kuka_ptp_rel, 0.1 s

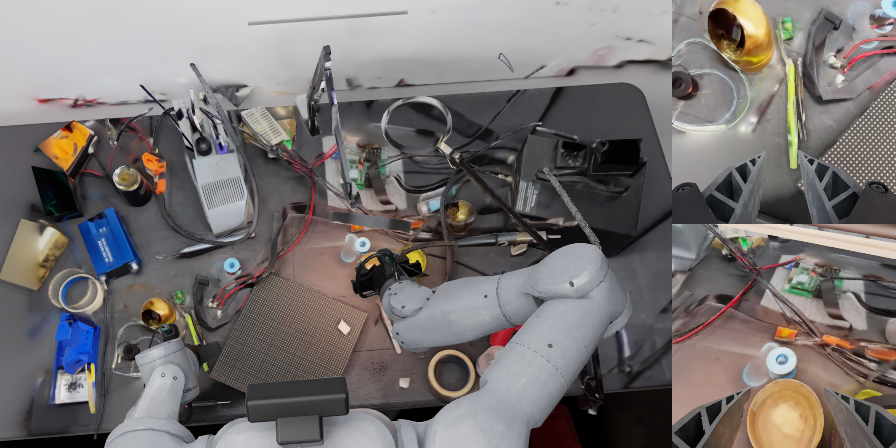R joints -4 -43 -52 -115 101 -22 -44, 413 -147 85, 71 16 -68, 22 -97 0, 52. L joints 124 -64 -88 -137 -91 52 80, 233 238 82, 29 9 -95, 31 -95 1, 24. Camera -28 -36 1335, 39 -3 -92, -8 -100 0

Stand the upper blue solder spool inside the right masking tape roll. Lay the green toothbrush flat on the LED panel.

R: PTP_REL {A1 -0.34, A2 -0.37, A3 0.23, A4 0.63, A5 0.19, A6 -0.01, A7 0.25}
L: PTP_REL {A1 -0.56, A2 2.41, A3 1.30, A4 0.46, A5 -1.42, A6 -2.57, A7 0.25}
L: GRIP(22.9)
